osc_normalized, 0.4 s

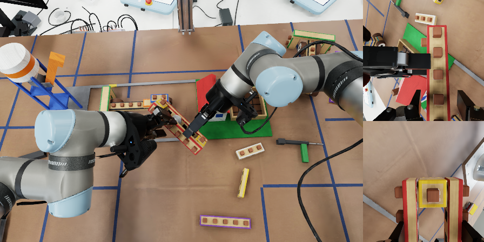R 448 -11 184, -41 63 -67, -65 31 69, 67. L 445 49 224, 31 -58 -75, -40 63 -66, 47. Camera 192 -19 828, 41 5 -91, 0 -100 -5

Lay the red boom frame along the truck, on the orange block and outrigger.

[0.016, -0.030, 0.029, 0.000, 0.000, 0.000, 0.37, -0.052, 0.115, 0.080, 0.000, 0.000, 0.000, -0.08]
